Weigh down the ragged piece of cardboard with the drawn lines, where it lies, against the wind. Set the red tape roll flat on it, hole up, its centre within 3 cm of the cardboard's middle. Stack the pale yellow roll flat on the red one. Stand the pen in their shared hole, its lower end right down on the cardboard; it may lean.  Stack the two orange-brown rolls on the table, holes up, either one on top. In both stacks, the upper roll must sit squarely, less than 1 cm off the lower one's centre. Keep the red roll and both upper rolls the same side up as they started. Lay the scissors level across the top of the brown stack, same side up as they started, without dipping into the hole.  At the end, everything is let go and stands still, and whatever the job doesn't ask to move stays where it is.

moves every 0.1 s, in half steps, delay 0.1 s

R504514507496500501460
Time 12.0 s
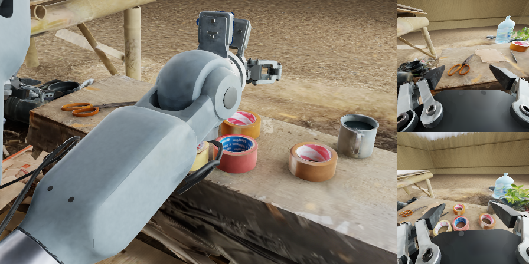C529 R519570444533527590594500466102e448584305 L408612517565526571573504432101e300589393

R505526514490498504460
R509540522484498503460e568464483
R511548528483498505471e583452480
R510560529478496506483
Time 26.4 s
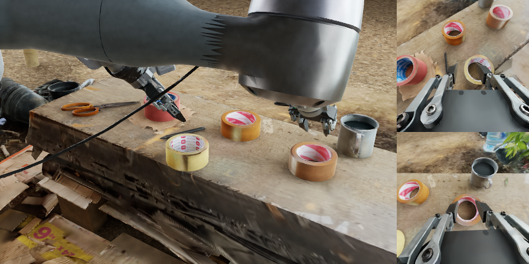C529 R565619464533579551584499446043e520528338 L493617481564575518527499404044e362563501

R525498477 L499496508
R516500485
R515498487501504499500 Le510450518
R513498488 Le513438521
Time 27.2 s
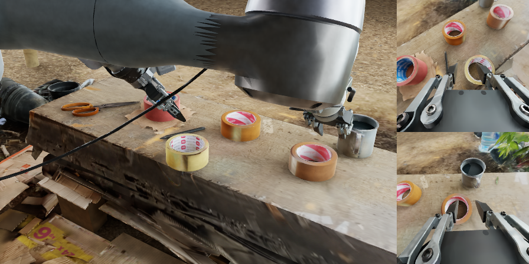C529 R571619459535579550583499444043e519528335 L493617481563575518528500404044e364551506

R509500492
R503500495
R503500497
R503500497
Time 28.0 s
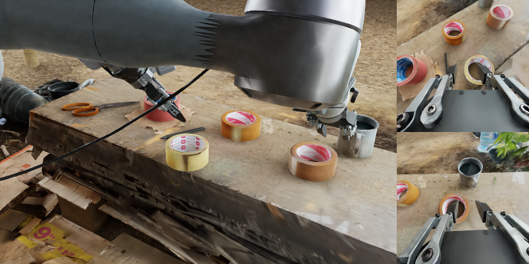C529 R572619458536579550583498444043e519528335 L493617482563575518528500404044e366546507

hold
R503514503 L506514500
R505528509 L513526502
R503546513 L515546505
R502552514 L514556507
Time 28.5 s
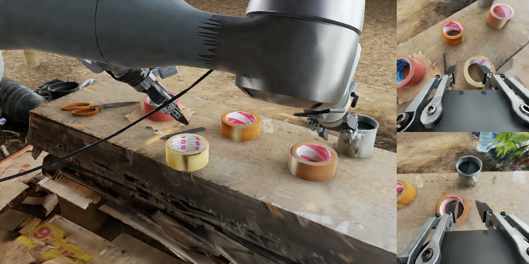C529 R573622458536579550582498443043e520528337 L495620482564575518527500404044e367547506

R502556509 L508560506e515514492
R501556507 L505560503e515514492
R501548504 L503550503
R499540501 L499542501
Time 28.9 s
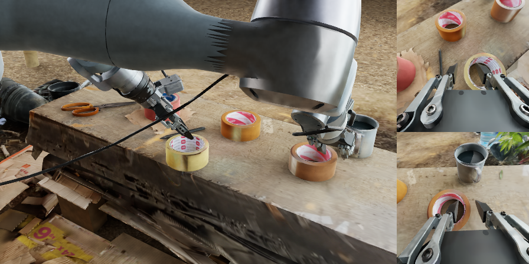C529 R574632460536579550582498443043e521531342 L498630482564575518527500404044e370550505

R497522503499500501460 L499524501499500501460
R496508504500500503460 L497510500499500501460
R497500505501500501468 L499502501500500500467
R498498504500500500482 L497502500500500500484
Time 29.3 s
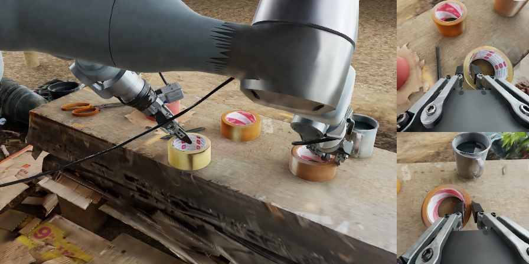C529 R574637460536580549582498443019e522533343 L498634483563575518527499404016e371552504

R498498504500500500482 L499502499500500500484
R497500505500500500482 L499502499500500500484
R497478505 L499480499
R498458504 L497460500
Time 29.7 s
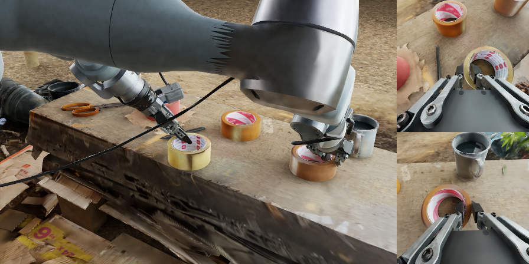C529 R574636460536580549582498443019e521532343 L497634483563576518528499404016e371551504

R501434504 L503434500
R503424503 L506422500
R500430506 L507426499
R500436506 L507434499
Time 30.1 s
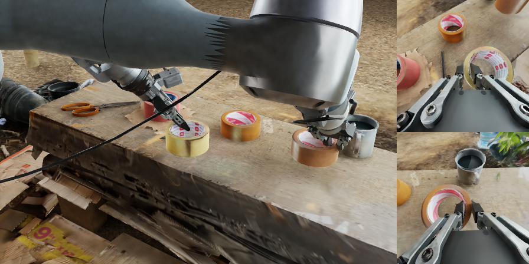C529 R574625460536580548582498443019e521530340 L497623483563576518528499404016e370547506

R501464501 L503462500
R503484503 L503482500
hold
hold
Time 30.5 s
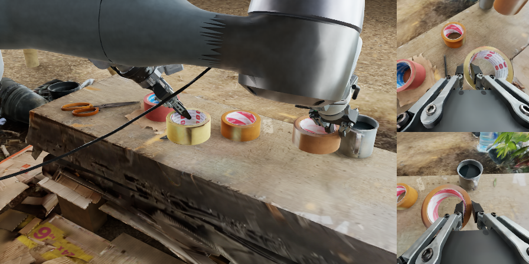C529 R574619460536580549582498443019e520528338 L497617483563575518527499404016e369544507

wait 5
R489498512 L496498514
R479500524 L491496529
R463500546 L484494551
R457498554 L482494561e469466514
R451498559 L479494570e468460512
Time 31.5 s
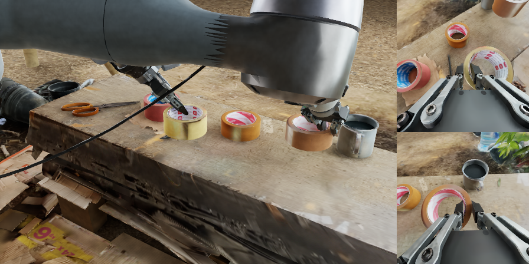C529 R570620465536580548582498442019e521529341 L495616488563575517527499404016e365542508

R451500559 L478494572
R449500561 L477494574
R451500559 L477496574
R454500559 L478494572e471466507
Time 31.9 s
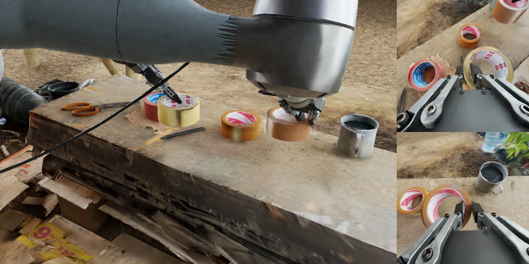C529 R561620476536580548582498442019e523531349 L491615501564575517527499404016e358536510

R452500561 L477496574e476462506
R451500559 L477494576
R451500559 L477496576
R452500558 L477496574
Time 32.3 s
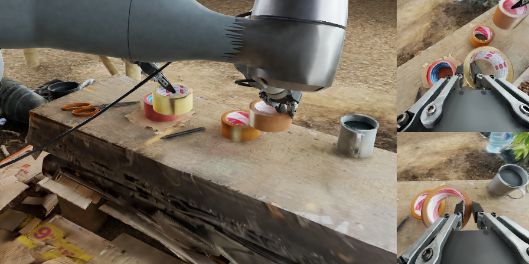C529 R551620488536580548582498443019e524534359 L486614514564575517527499404016e353530511

R454500557 L477496574e483470502
R458500556 L475498575e486468502
R461500550 L477498574
R475500532 L484500551
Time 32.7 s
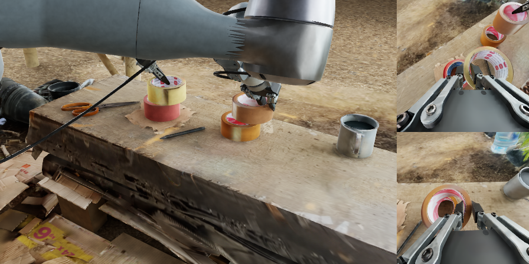C529 R542620499536580549582498443019e524536368 L482613527564575517526499404016e349526511

R484500522 L488502540
R490500516 L489504533e500478500
R486498520 L486502539e503474500
R490498516 L489500536
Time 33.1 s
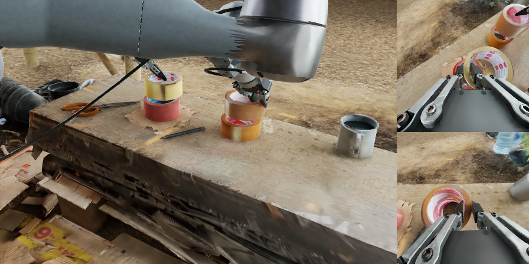C529 R538620503536580549582498443019e524537373 L480613534563575517527499404016e348523511

R494498511 L494500521
R500498506 L495502518
L496502517
L494502524e507482499
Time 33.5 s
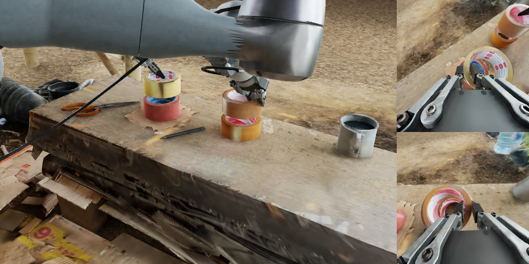C529 R537620504536580549582498443019e524537375 L479613537563576517527499404016e348521511

L493502522e507478499
Re503486503 L493500522
Re503486503 L496500514
L499500508
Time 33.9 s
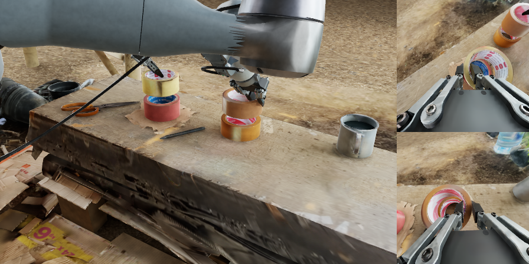C529 R537620505536580549582498443019e524537375 L478614541563575517527499404016e348519511

L500500506
L500500506
hold
hold
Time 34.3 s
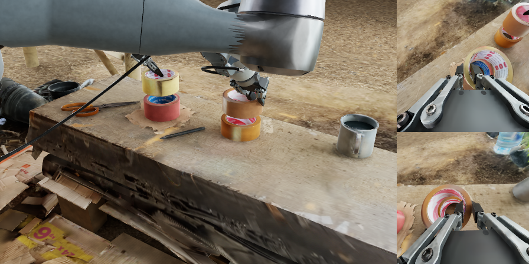C529 R538620505536580549582498443019e524536375 L477614541563575517527499404016e348519511

hold
hold
hold
R499510499 L501510501
R499518499 L503520500
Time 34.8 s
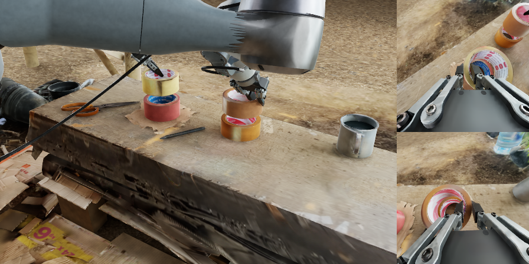C529 R537620505536579549582498443019e524536375 L478614542564575518527499404016e349519511

R497516497 L499520499
R499514499 L497520497
R500512500 L500518500
R497516497 L499522499
